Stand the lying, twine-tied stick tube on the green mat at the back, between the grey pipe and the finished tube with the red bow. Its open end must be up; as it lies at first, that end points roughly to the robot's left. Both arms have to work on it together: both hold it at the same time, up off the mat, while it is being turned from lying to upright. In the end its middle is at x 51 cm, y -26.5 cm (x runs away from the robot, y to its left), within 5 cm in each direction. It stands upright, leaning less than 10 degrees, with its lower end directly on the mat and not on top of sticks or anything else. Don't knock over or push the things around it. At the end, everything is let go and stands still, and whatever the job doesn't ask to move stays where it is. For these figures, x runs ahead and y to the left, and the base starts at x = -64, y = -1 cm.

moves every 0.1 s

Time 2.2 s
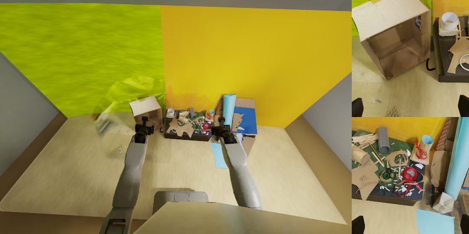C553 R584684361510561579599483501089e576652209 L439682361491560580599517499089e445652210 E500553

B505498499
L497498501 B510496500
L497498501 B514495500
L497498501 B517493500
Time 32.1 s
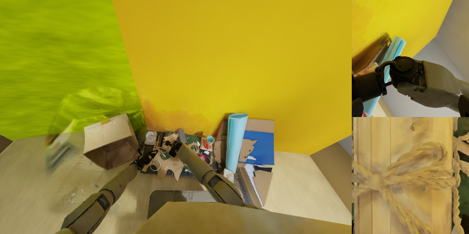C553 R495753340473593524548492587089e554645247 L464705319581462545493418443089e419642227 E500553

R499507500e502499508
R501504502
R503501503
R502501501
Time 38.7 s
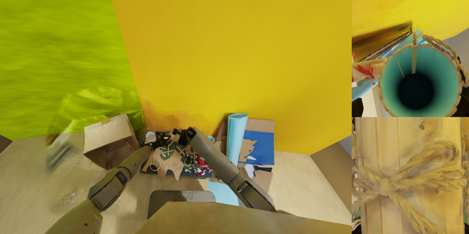C553 R513707346472594521538490592067e585646243 L494705349591484538490402483089e432640250 E500553

L513496508
L510496508
L509497506
L508498504
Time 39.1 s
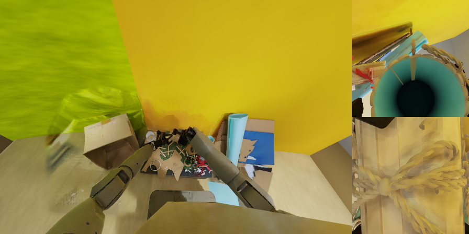C553 R513707346472594521538490592067e585646243 L497704351591484538490402483089e433640251 E500553

L505499503
L504499503
L504499504
L506498505
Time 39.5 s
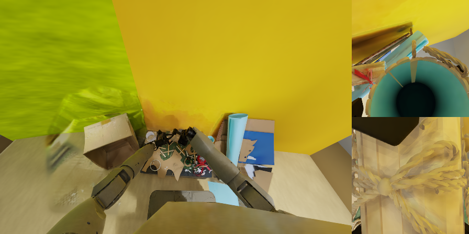C553 R513707346472594521538490592067e585646243 L499703352591484538490402483089e434641251 E500553

L506498505
L503499503
L500500502
L498501501
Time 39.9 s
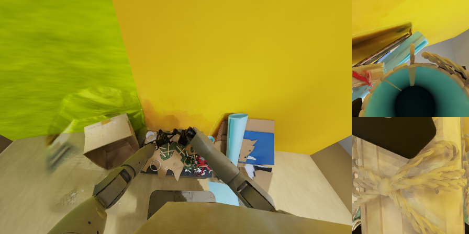C553 R513707346472594521538490592067e585646243 L501703353591484538490402483089e435641252 E500553

L498501501
L499500502
L499501501
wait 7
L500501500499500500494
L499501500499500500494
L499502500500500500488
L500502499500500500488
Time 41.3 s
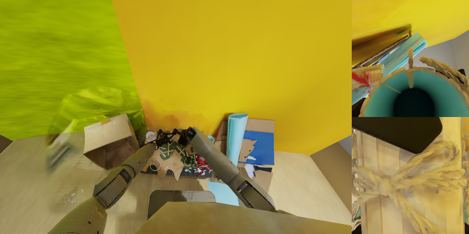C553 R513707346472594521538490592067e585646243 L500702353591483539489402483076e435641252 E500553

L501502499500500500488
L500502499500500500488
L500502500500500500488
L500502500500500500488
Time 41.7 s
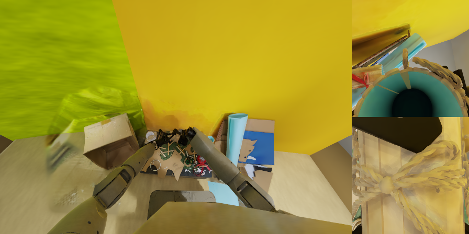C553 R513707346472594521538491592067e585646243 L500702353590483539489402483068e435641252 E500553

L500502500500500500494
L500502499500500500494
R500501501501500503500 L501500500501500502494
R500500501502500505500 L502498500502500505504
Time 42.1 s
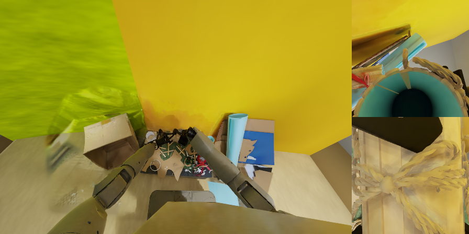C553 R513707347470593522538491592067e585647241 L501701354591484539490402482068e434640251 E500553

R501499502504500511500 L505492502505500512500
R501498502507500516500 L506488501507501516500
R500499499507501518500e494509470 L507488499508501518500
R499500498507501518500e493508472 L506487499508501517500
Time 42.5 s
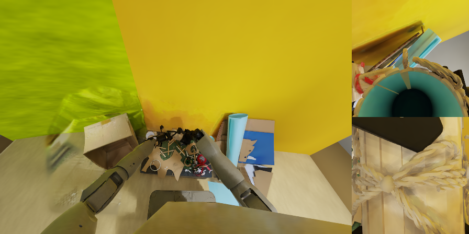C553 R515705349451582531540490591067e585649234 L504696356593500538511404473068e425639248 E500553

R497500498507500518500 L506488498508501518500
R497499499507500518500 L506487499508501518500
R498498501507500517500 L508486500509501517500
R498498501507501517500 L508486500509501517500
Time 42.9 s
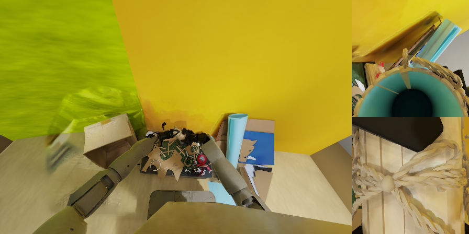C553 R515703351433563539543490590067e583650227 L507691356591519538534414463068e417636245 E500553

R498498501507501518500 L509486500508501518500
R498497501507501518500 L510487499508501518500e490498496
R498496502507501518500 L511488499508501518500e494499497
R498496503507500517500 L512488498508501517500
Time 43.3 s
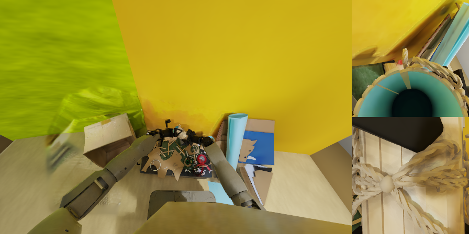C553 R516700352420540545546492588067e581651224 L511686356584537540554430453068e413635244 E500553

R497495503508500518500 L511488499508501517500
R496495503508500518500 L511487500508501517500
R496493504507501518500 L513487500508501517500
R496491506508501518500 L513486501508501517500
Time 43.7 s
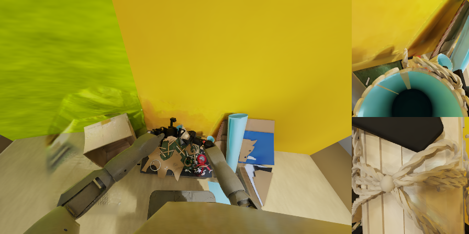C553 R516697353414514549549495587067e577651225 L515682355573552544568451446068e412633245 E500553

R496490507508500518500 L513486501508501517500
R496490506508500518500 L513487501508501518500
R497489507508501517500 L515486501508502517500
R497489506508501517500 L516487501508502517500
